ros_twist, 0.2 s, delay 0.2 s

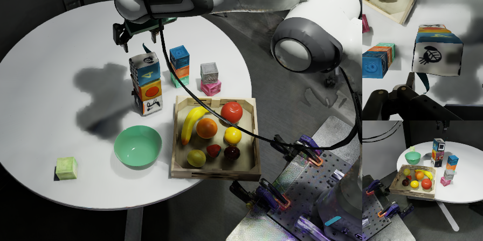R 729 52 294, 2 0 -100, 37 93 1, 88. Camera 85 590 1110, 37 -42 -83, -75 -66 0

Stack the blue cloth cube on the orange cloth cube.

twist: {linear: {x: 0.000, y: 0.000, z: -0.005}, angular: {x: 0.00, y: 0.00, z: 0.00}}
gripper: {position: 0.088}
